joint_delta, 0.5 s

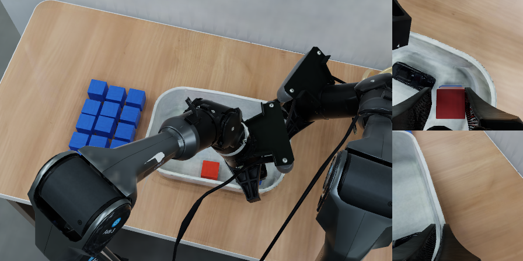R joints -10 111 -68 52 60 -105, 379 -50 68, 15 66 -73, 94 -33 -11, 10. L joints -30 89 -48 -21 38 51, 254 -40 65, 15 -34 -93, -91 -42 0, 39. Camera -115 -28 959, 41 11 -90, 26 -97 0

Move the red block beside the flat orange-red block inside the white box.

R500500500500500500495 L499503512482487514461
